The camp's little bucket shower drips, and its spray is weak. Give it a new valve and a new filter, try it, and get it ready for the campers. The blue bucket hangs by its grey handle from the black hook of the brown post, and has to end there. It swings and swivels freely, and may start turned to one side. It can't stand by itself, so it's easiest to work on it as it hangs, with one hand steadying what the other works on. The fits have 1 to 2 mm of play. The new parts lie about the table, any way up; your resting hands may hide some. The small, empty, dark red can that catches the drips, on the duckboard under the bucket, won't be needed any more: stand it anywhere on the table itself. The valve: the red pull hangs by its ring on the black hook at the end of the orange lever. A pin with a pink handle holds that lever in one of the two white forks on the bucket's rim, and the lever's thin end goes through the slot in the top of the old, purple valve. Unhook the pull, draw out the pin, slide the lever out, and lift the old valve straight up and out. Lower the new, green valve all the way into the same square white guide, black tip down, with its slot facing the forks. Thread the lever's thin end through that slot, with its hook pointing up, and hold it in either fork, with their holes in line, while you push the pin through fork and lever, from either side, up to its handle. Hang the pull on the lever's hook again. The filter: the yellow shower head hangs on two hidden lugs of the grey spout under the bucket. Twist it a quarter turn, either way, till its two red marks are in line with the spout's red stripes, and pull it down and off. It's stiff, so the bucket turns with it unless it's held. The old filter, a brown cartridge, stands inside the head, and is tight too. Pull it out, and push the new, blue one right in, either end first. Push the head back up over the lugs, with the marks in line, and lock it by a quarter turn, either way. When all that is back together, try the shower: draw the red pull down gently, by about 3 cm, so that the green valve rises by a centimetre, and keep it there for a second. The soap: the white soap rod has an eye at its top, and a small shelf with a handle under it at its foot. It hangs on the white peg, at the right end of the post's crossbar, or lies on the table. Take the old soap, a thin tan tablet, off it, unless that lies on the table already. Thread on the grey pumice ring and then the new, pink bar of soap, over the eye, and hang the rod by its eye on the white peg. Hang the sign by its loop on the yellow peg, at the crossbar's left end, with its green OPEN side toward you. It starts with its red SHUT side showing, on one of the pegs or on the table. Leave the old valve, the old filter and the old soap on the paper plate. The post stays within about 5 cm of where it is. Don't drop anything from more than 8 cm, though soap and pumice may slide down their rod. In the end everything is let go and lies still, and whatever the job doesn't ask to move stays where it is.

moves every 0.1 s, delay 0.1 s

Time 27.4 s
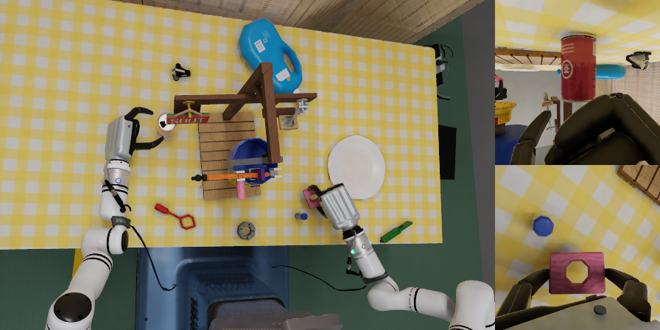C575 R611743247480594527446466577061e672667183 L498734292589525538461500592062e466668193

R477493504511488491490 L498500500
R475492502511488491490 L498500500
R474491500511488491490 L498500500
R473491499511488491490
R473493498512488491490
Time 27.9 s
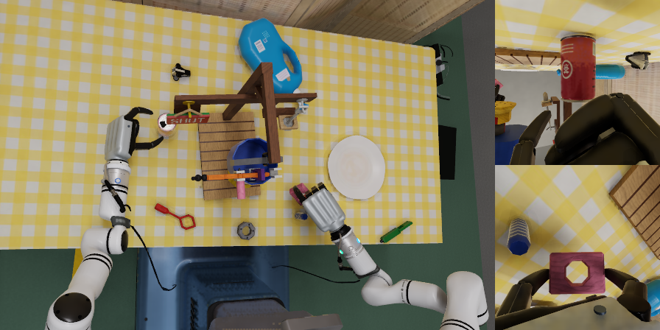C575 R600739247488590541428464559061e669668187 L498734292589525538460500592062e466668193

R473495496512488491490
R474498495511488491490
R475499496511488491490
R476501495511488491490
R476501494512488491490
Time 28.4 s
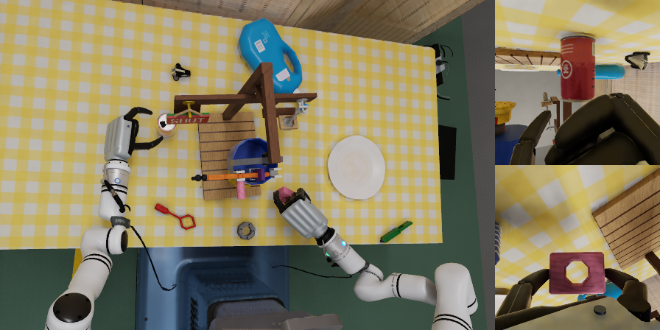C575 R587738246492582557412468534061e664671192 L498734292589525538460500592062e466668193

R476503494512488490490
R476504494512488491490
R477505493512488491490
R478506493512488491490
R478507493511488491490
